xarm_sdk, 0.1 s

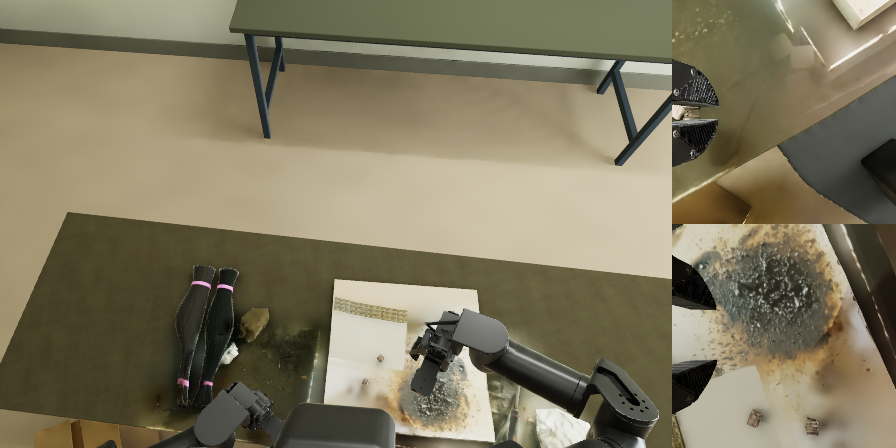R 321 -242 137, 0 -1 -100, 47 88 -1, 45. L 193 196 44, -1 1 -100, -79 61 1, 11. Camera 27 4 1374, 50 0 -87, 0 -100 1
right.set_servo_cartesian([320.5, -242.2, 136.7, -179.7, 0.4, 152.1])
right.set_gripper_position(368)
left.set_servo_cartesian([193.1, 195.6, 44.2, 179.4, 0.1, -127.7])
left.set_gripper_position(90)

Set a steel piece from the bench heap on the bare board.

right.set_servo_cartesian([320.5, -242.4, 136.6, -179.7, 0.5, 152.1])
right.set_gripper_position(369)
left.set_servo_cartesian([202.0, 157.7, 53.2, 180.1, 0.0, -132.1])
left.set_gripper_position(23)
